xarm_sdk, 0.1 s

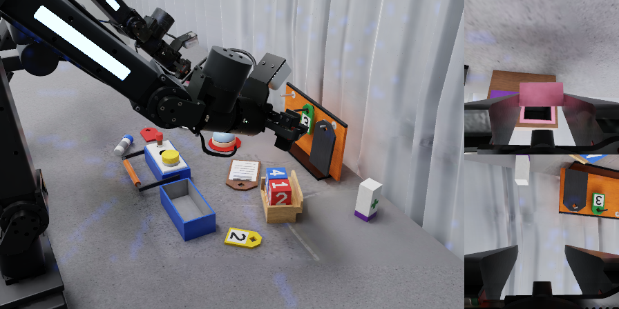R 444 -278 245, 91 12 -39, -15 99 -5, 60. L 542 348 85, 69 -2 -72, 2 100 -1, 44. Camera 23 -833 611, 41 74 -53, 87 -49 0
right.set_servo_cartesian([443.6, -277.9, 244.6, -172.3, 66.5, -164.4])
right.set_gripper_position(618)
left.set_servo_cartesian([542.4, 348.5, 84.7, -179.1, 43.9, 179.7])
left.set_gripper_position(448)

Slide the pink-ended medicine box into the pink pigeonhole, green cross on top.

right.set_servo_cartesian([422.3, -296.4, 222.7, -174.9, 65.5, -164.2])
right.set_gripper_position(632)
left.set_servo_cartesian([550.4, 349.6, 92.0, -179.9, 45.9, 178.7])
left.set_gripper_position(345)
